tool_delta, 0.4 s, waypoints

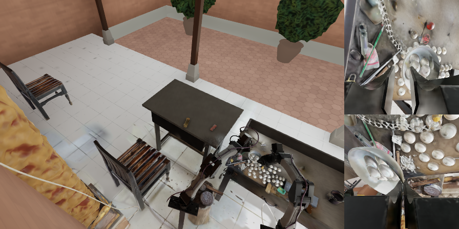R 660 1256 701, -9 90 42, 22 43 -87, 2. L 581 1213 789, 62 59 52, 79 -47 -40, 23. Camera 1379, 0 72 69, 100 0 0

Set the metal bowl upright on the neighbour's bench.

R501493497501502500498 L503505498500501499499
